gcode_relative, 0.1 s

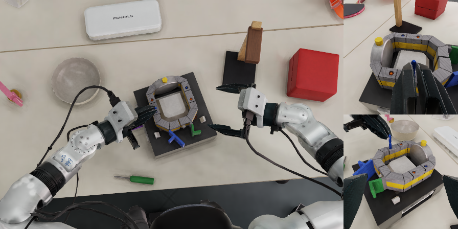R 290 -102 152, 33 89 -32, 93 -36 -1, 82. L 307 42 125, 39 -87 -31, -91 -41 0, 5. Camera 93 22 938, 24 -3 -97, -12 -99 0

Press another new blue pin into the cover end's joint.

T1 G91 G1 X0.0 Y0.0 Z0.0 A0.0 B0.0 C0.0 S82.6
T2 G91 G1 X-0.4 Y0.2 Z-1.1 A0.0 B0.0 C0.0 S0.0
